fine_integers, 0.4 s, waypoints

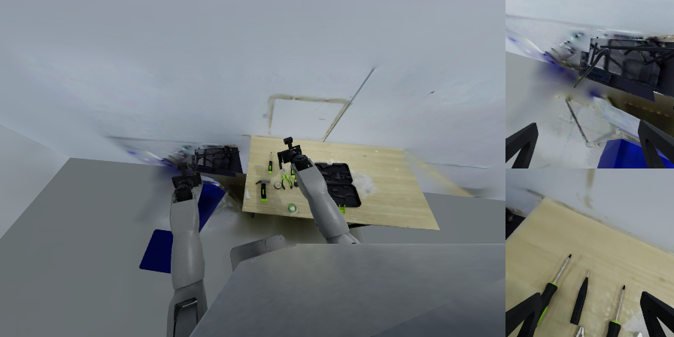R 600 -286 198, 78 -8 -62, 3 -99 16, 89. L 592 301 186, 77 11 -63, 1 -99 -16, 89. Base. Head -15 62. Camera 172 41 911, 45 -12 -88, -26 -97 0
59996,-28621,19790,27109,1380,13072,8921,59235,30116,18635,-27066,838,-12673,8908,0,0,0,-2642,10776

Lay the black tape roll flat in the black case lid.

60008,-28658,19809,27088,1364,13066,8921,59235,30115,18634,-27071,837,-12659,8894,387,122,10,-2642,10774
